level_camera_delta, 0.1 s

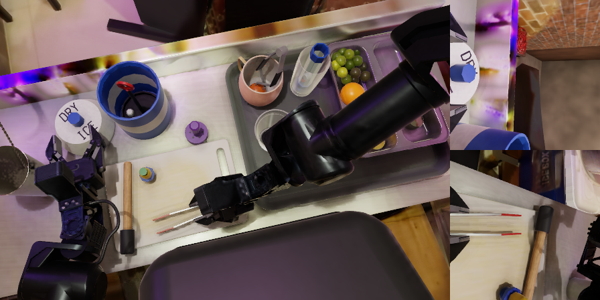R -52 782 46, -68 70 -23, -33 0 94, 26. L -308 727 194, -28 26 92, 96 0 29, 68. Camera 821, 0 98 22, 100 0 0

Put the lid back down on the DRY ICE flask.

R501510498500500500495 L500500500500500500501
